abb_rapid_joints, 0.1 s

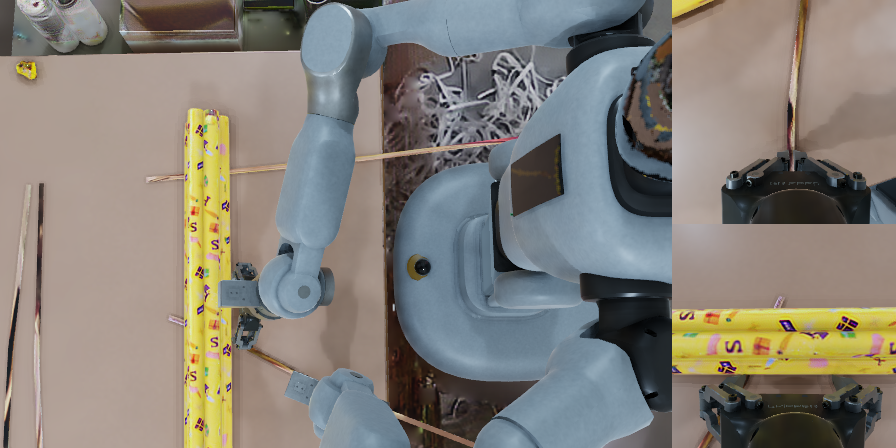R joints -4 90 -66 74 127 -8 70, 520 131 15, 42 5 -90, 2 -100 -5, 102. L joints 131 60 -34 -113 -137 13 -12, 323 282 12, 1 0 -100, -37 -93 0, 6. Camera 333 203 1361, 0 -17 -99, -100 1 0
T_ROB_R: MoveAbsJ [-3.9,89.7,-65.6,73.8,127.3,-8.0,70.0], vmax, fine, tool0;
T_ROB_R: g_MoveTo 101.8;
T_ROB_L: MoveAbsJ [130.7,59.8,-34.3,-113.2,-137.1,13.1,-11.7], vmax, fine, tool0;
T_ROB_L: g_MoveTo 6.1;

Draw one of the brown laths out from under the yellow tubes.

T_ROB_L: MoveAbsJ [130.5,59.1,-34.2,-114.8,-136.6,12.5,-12.6], vmax, fine, tool0;
T_ROB_L: g_MoveTo 0.8;
